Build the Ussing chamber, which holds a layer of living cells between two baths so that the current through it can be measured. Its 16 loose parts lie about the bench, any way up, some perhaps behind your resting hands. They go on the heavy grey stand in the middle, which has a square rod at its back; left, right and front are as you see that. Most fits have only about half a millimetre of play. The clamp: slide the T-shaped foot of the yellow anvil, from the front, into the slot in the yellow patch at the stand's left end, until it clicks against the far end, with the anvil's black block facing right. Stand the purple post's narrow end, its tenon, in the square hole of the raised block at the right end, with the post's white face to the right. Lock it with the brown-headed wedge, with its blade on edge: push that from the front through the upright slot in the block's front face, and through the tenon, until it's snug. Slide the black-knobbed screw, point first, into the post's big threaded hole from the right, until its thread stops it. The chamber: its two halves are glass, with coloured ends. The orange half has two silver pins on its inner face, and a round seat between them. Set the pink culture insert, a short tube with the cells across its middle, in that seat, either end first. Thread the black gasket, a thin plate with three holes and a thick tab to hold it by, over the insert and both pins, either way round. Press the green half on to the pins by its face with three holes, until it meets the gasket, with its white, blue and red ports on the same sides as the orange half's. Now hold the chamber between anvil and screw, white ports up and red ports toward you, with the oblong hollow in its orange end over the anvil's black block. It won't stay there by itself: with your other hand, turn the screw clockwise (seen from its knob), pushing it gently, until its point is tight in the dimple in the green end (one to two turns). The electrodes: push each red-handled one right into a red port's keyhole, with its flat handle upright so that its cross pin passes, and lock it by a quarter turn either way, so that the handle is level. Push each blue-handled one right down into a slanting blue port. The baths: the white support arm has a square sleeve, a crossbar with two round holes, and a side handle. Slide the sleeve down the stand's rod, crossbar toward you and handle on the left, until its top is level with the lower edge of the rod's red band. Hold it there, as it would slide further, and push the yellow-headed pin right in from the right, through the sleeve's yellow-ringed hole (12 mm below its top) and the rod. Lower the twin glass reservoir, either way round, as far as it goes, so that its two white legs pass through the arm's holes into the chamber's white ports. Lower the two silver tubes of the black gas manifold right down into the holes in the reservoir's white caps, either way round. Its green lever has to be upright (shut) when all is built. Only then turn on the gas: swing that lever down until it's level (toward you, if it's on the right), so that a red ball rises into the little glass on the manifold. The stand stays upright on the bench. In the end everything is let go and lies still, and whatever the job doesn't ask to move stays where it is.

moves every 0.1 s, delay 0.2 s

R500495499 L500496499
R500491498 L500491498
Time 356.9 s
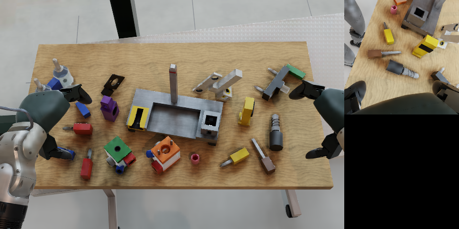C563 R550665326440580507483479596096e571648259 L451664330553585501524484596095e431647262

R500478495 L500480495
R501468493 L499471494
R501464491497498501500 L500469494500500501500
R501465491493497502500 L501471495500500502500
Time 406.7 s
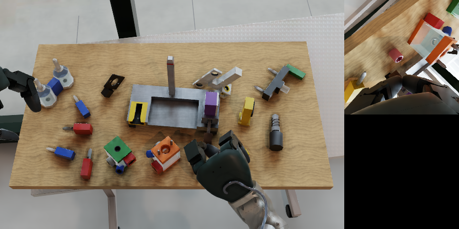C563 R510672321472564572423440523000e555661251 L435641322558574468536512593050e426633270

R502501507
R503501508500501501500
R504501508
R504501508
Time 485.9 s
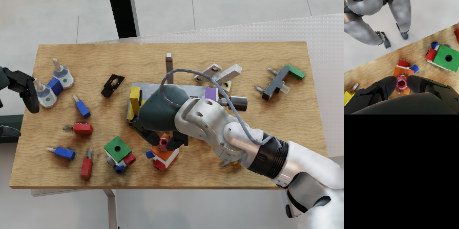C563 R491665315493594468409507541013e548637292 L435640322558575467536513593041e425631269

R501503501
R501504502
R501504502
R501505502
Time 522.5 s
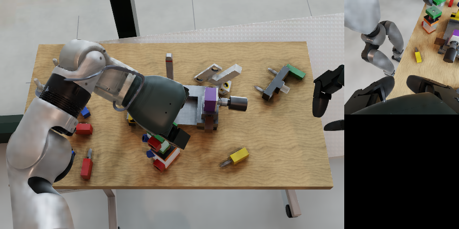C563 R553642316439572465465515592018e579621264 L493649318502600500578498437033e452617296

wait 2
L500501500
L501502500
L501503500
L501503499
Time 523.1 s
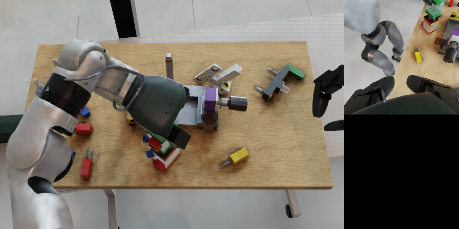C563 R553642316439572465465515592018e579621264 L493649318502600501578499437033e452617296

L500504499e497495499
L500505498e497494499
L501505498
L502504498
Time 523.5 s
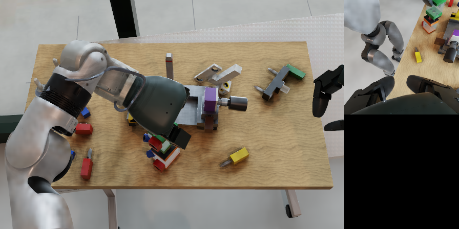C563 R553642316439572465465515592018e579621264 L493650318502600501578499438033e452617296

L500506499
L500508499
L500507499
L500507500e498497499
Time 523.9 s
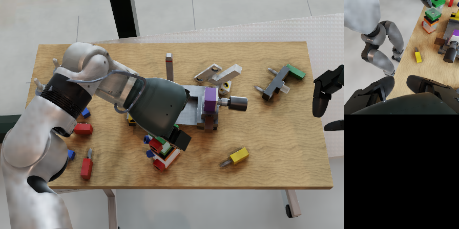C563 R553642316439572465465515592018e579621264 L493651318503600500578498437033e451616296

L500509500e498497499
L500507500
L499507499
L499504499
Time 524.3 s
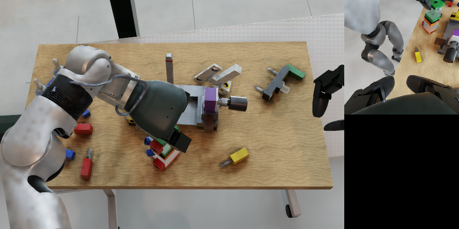C563 R553642316439572465465515592018e579621264 L494653318502600501578499437033e451616296

L499503500
L499503499
L499503500
L499503500
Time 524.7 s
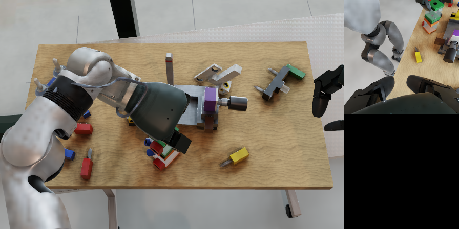C563 R553642316439572465465515592018e579621264 L493653318503600501578499437033e451616296

L499503500
L500502499
L500502499
L500502499
L500502500
hold
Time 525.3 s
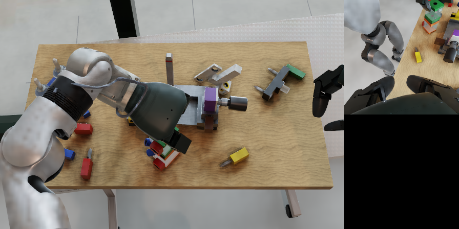C563 R553642316439572465465515592018e579621264 L493653318503600501578498437033e451616296

L499502499
L500502499
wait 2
L500502499
R495500500500498501538 L500502499499499501525
R491501501501496501538 L500502499499499501525
R476501503501492502529 L499496500499499500521
R465503505501490502519 L499490501500500500513
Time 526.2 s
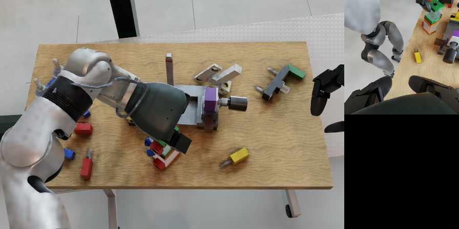C563 R552642316439571465463514592037e579622266 L494653317503600500578497438039e451616296

R450504507501488501512 L498484501499496501510
R442507507501488501509 L498476501498493500508
R435508507502487501507 L492474501493484497506
R433510507502488500506 L485475502490477496505e481484490
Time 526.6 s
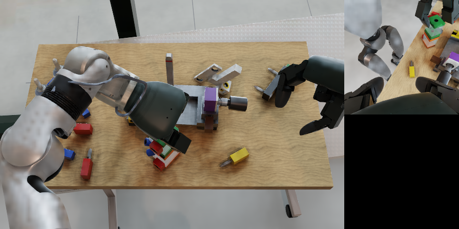C563 R532642318442569456446508584050e573626275 L492650318500600497582499443047e449614295

R434510507502488500505 L476479501486471495505e474484485
R436511507502488500505 L473482500485469495505
R444512506502489500505 L471486498484470495505
R450512505502491500505 L470486498485470495505
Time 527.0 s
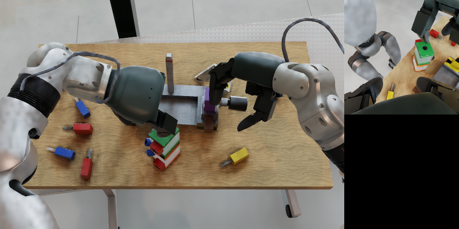C563 R510644320447568449433505574051e563630285 L483646319504599485596492472047e443610291

R463513501503492500500 L467487500485470496505
R471514498503492500500 L466487501485469496500
R482512496503495499500 L465488502486469495500
R489509496502497499500 L464489503486468495500
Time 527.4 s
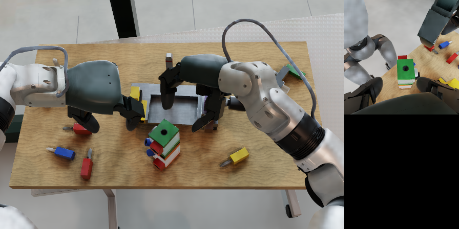C563 R494649320452567443425503566052e553632292 L467643320516594468598489517047e433607283

R495505497 L464490503487468496500
R497502498 L464489504487468496500
R497500499 L465490504487468496500
R497500499 L465491505487467496500
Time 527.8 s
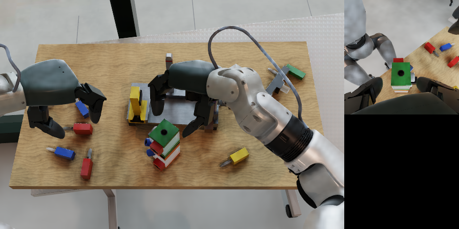C563 R493650319453568443424502565052e551633292 L454642320529588462586494551048e429606276

R498500499 L466491505487467497500
R498500499 L468492505487468497500
R498500499 L475493504489472497500
L481494504491474497500
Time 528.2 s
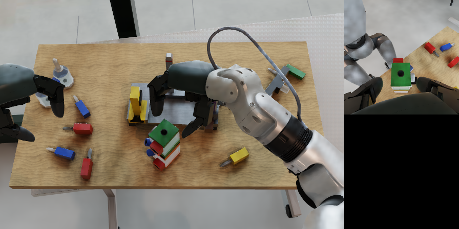C563 R493650319454568443424502565052e551633292 L440642321548579462556506583048e426604270

L489494503494481498500
L495496503496487498500
L498496503499493498500
L500496503501497499500
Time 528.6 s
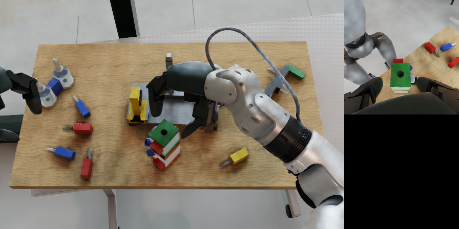C563 R493651319454569444424502565052e551633292 L435641321556576466537514592048e425604267

L500494503
L500494502
L500494502
L500496502
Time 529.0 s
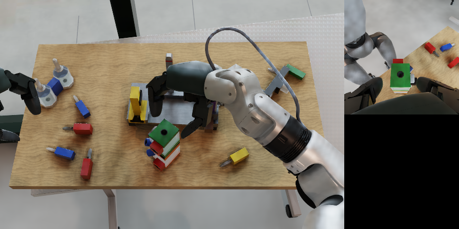C563 R492651319454569444424502565052e551633292 L435641322557575467535514593048e425603267

L501498501
L500498501
L500498501
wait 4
R498504497
R495508494
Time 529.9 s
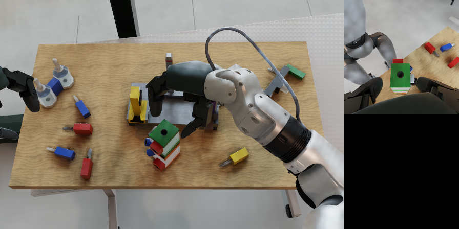C563 R492650319454569444424502565052e551634292 L435640322557575468535513593048e425603267

R493512491
R493513491
R496509494
R498505497
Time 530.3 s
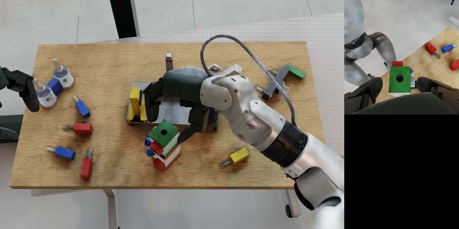C563 R490654316454569444424502565052e551635291 L435640322557575468535512593048e425603267

R499503498
R500503498500501500488
R500503499500501500488
R501502499499500500492
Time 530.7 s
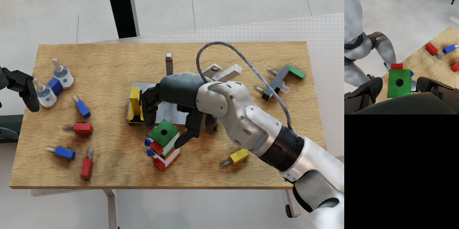C563 R489655316454569444424501565050e550636291 L435640322557575468535512593048e425603267

R501502500499500500495
R501502500
hold
hold
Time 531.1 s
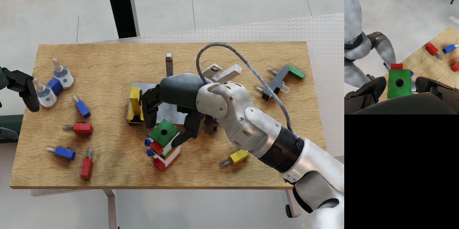C563 R490655316454569444424502565044e551636291 L435640322557575468535512593048e425603267

hold
R500500500500500500460
R500500500500500500460
R500500500500500500472
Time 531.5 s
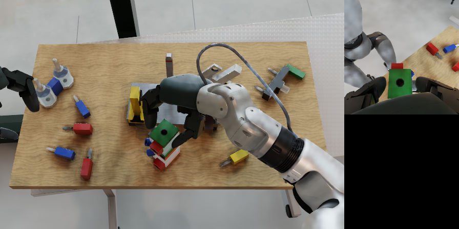C563 R490655316454569444424502565032e551637291 L435640322557575468535512593048e425603267

R500500500500500500472
R500500500500500500472
R500495500
R500491500
R500485500
R500480500
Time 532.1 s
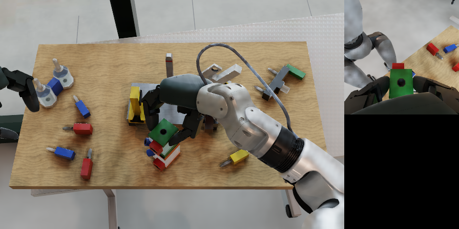C563 R490655315455569444424503565033e551636291 L435640322557575468535512593048e425603267

R500484500
R499491499
R499495500
R499495500
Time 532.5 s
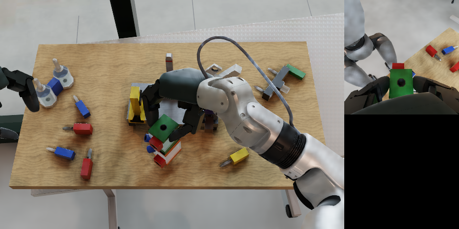C563 R490651315455569444424503565033e550634292 L435640322557575468535512593048e425603267

R499495500
R499495500
R499497500
R500498500
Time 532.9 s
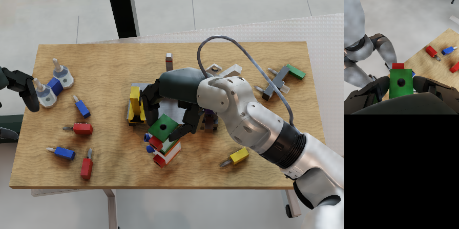C563 R490650316454569444424502565033e550634292 L435640322557575468535512593048e425603267

hold
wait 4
R501499500502501502490
R501498499503501503490
R504493498506501506490 L503500501498501497527
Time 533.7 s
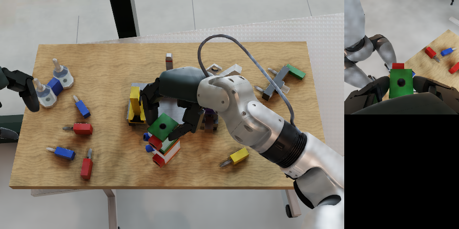C563 R490650315454569444424501565033e551634292 L435640322557575468535512593048e425603267

R507489496507501508490 L506500502497502494527
R512482494510502510490 L515500504494504489522
R513476492511501512490 L524498506493505485515
R515471491512501513490 L538497509491506480511
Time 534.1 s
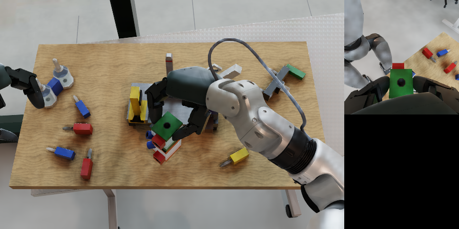C563 R492646315447569451426490567033e555636289 L437640323561571464539514591064e426604270

R515470490513501514490 L548495512490507477508
R516469489514501514490 L557494513488508475506
R517468489513501514490 L560493513488508474506
R516469490513501514490 L560493512488507474505
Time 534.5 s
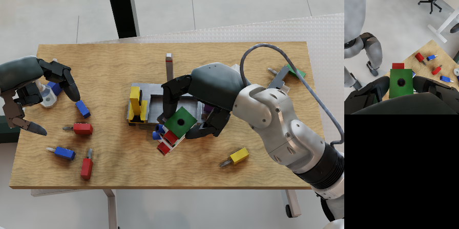C563 R499636312434566464432467565033e562637283 L458640327572544446554513583070e431608280

R516471491512501513490 L559493512488506475505
R514475492511501512490 L552492510489506477505
R512479493510501511490 L546492507490505479505
R509484494509501509490 L536493503492504482505
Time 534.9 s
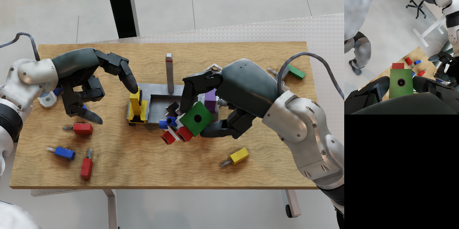C563 R503627309425560473438450561033e566639279 L479640330574516435565509576070e438613288

R507488496508501508490 L530494499492504484505
R505493498506501506490 L522495494495502490500
R503498499504501505490 L517495490497501494500
R501500499501500503490 L512497488e492501495
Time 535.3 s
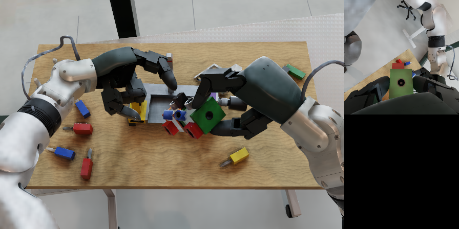C563 R506622308419555480445438556033e568641276 L491638329572496430570503572071e443617292

L510497489e493501496
R500502501 L505497494
R499503501 L503498496
R499503501 L501499498
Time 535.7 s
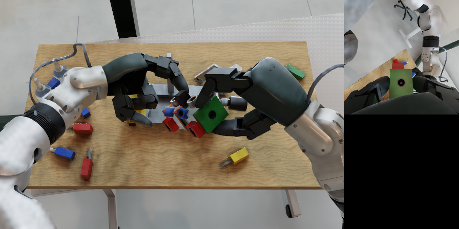C563 R506621308418553481446436555033e568641275 L495637326571493430570502572071e442618292

R500503501
R500503500
hold
hold
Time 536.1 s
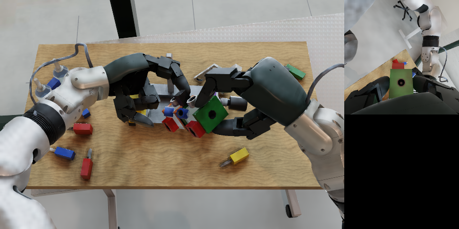C563 R506622308417553481446436555033e568642275 L495637326572493431570502572071e442618291

hold
hold
hold
L504499497
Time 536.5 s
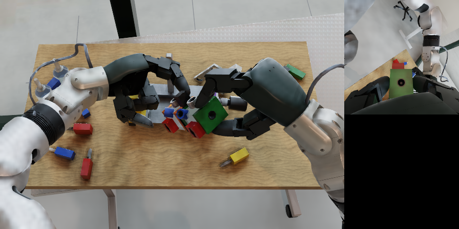C563 R506622308417553480446436555033e568642274 L495637326571493430570502572071e442618291

L507499494
L508499493
L507500493
L506501493
L506501493
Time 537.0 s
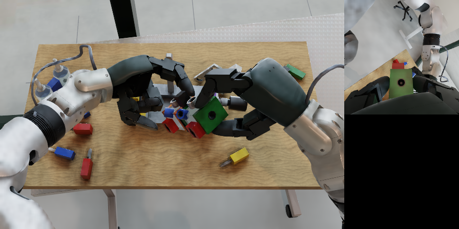C563 R506622308417553480446436555033e568642274 L497636324572493430570501572071e441617291

L505501494
L504501495
L503501497
L502501498499500500488
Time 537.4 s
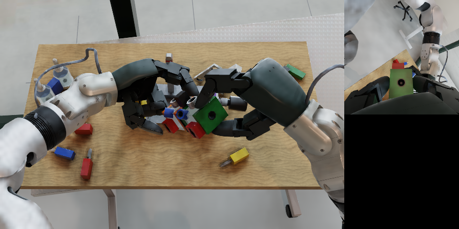C563 R506622308417553480446436555033e568642274 L499636322572493430570501572071e441616291

L500502499499500500488
L500502499500501501492
L500502499500500501495
L500502499
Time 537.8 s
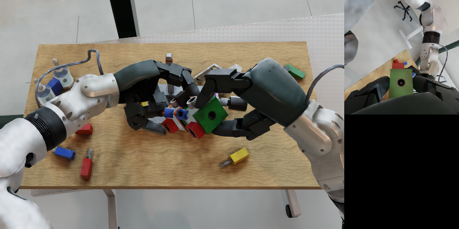C563 R506622308417553480446436555033e568642274 L500636322572493430570501572065e440616291

hold
hold
hold
L500500500500500500460
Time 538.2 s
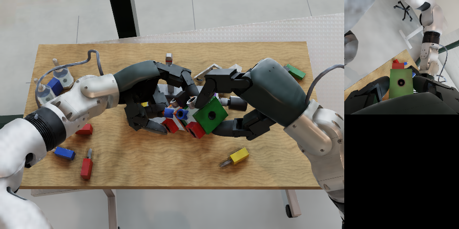C563 R506622308417553480446436555033e568642274 L499636322572493431570502572064e440616290

L500500500500500500460
L500500500500500500460
L500500500500500500460
L500500500500500500460
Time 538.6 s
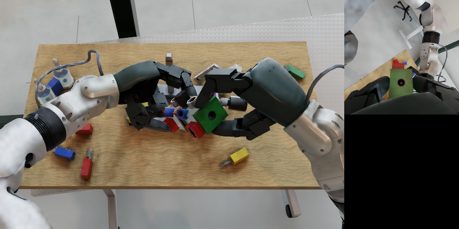C563 R506622308417553481446436555033e568642274 L499637322572493431570502572053e440616290

L500500500500500500460
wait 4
R500500500500500500525
R500500500500500500525
R500500500500500500518
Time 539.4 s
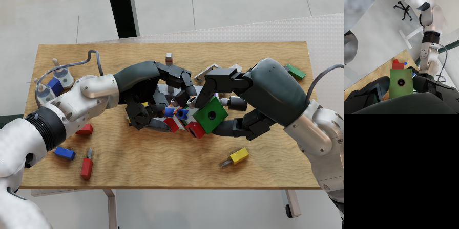C563 R506622308417553481446436555033e568642274 L499637322572493431570502572053e440616290

R500500500500500500513
R500500500500500500509
R500500500500500500507
R500500500500500500506
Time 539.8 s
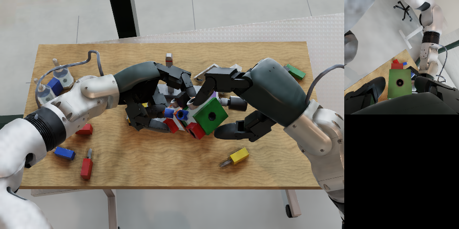C563 R506622308417553481446436555046e568642274 L499637322572494430570503572053e440616290

R500500500500500500505
R500500500500500500505
R503496499500500500505
R506492497500500500505
R508489495500500499505
